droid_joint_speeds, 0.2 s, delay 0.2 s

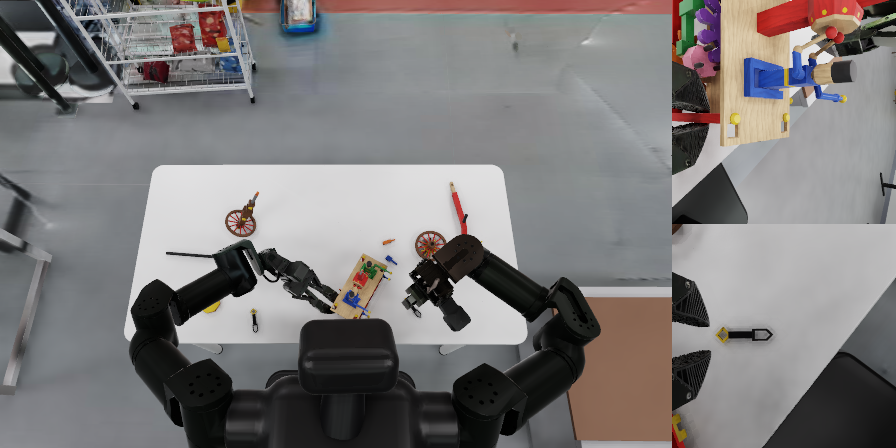R joints -55 -56 66 -112 44 -76 69, 306 -204 90, 3 4 -100, -62 79 1, 22. L joints -50 45 -85 -86 29 -16 -61, 284 17 62, -43 -75 -50, -87 49 0, 8. Camera 29 1 1346, 37 1 -93, 1 -100 -1

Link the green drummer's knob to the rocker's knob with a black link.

[-0.14, 0.06, 0.23, 0.09, 0.01, 0.06, -0.02, 0.76, 0.00, 0.00, 0.00, 0.00, 0.00, 0.00, 0.00, 1.00]
